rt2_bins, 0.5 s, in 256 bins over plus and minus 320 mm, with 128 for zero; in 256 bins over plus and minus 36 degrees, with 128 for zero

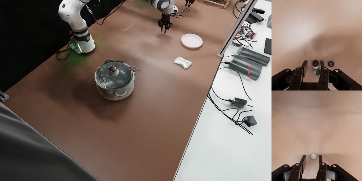R 463 4 32, 1 1 -100, 100 -4 1, 34. L 495 542 36, -2 2 -100, 88 -47 -2, 36. Camera 857 -1143 855, -28 47 -84, 85 52 0

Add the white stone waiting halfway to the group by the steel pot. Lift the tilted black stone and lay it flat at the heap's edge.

0 128 128 128 128 128 128 159 128 128 128 127 128 128 154
